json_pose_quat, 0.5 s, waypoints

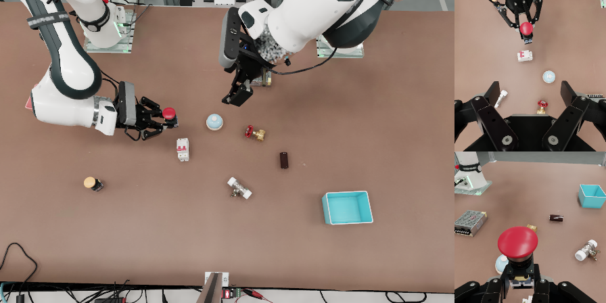R 504 -159 231, -15 81 -57, 98 17 -1, 31. L 494 21 427, 0 -49 -87, -100 5 -3, 88. Camera 868 28 1041, -31 0 -95, -2 100 1
{"right": {"position": [0.504, -0.159, 0.231], "rotation": [0.359, -0.572, -0.677, -0.293], "gripper": 0.031}, "left": {"position": [0.494, 0.021, 0.427], "rotation": [0.174, 0.663, -0.704, 0.187], "gripper": 0.088}}

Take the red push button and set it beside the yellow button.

{"right": {"position": [0.528, -0.252, 0.245], "rotation": [0.357, -0.574, -0.672, -0.304], "gripper": 0.000}, "left": {"position": [0.482, 0.021, 0.417], "rotation": [0.175, 0.663, -0.709, 0.163]}}
